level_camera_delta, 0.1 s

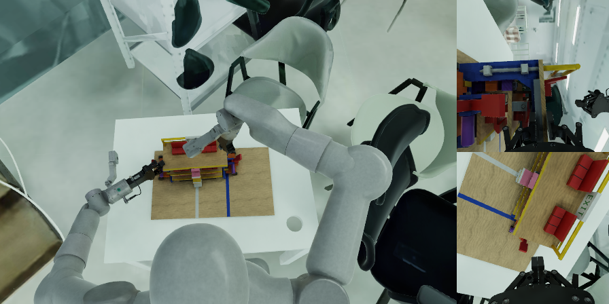R -27 1024 467, -16 98 8, -53 -16 84, 0. L -252 1154 452, 83 0 56, 0 -100 1, 15. Camera 1278, 0 92 40, 100 1 0

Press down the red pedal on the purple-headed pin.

R518511512492517506500 L500500500500500500485
